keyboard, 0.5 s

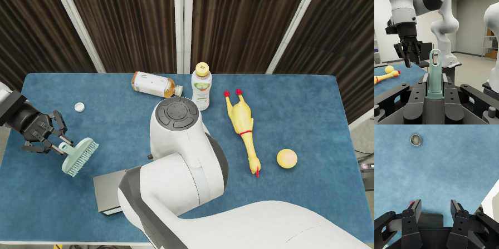R -49 717 164, -10 99 -6, 41 -1 -91, 47. L -324 682 223, 84 5 -55, -55 4 -83, 20. Camera 873, 0 92 38, 100 0 0

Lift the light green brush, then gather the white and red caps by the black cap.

R> a51 f32 w11 k1 q5 j1 x1 L> x20
